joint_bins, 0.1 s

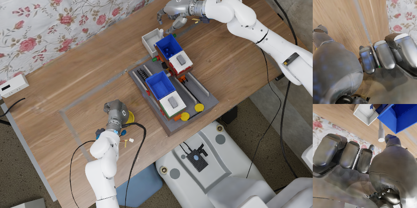R joints -7 -32 -35 -85 -32 -12 51, 712 -88 267, 2 26 -96, -100 6 0, 34, tips -63 -139 237, -60 -183 237, -29 -143 139, -8 -143 134, 11 -149 126. L joints 35 67 26 -102 92 -41 6, 575 300 128, 61 38 -70, 54 -84 2, 88, tips -77 118 220, -79 224 220, -33 153 124, -12 156 120, 8 161 112. Camera 275 271 1205, 20 -14 -97, -58 -81 0

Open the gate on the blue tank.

127 129 127 129 127 128 126 89 128 128 128 128 128 128 128 128 128 128 128 128 128 128 128 128 128 128 128 128 128 128 242 128 128 128 128 128 128 128 128 128 128 128 128 128 128 128
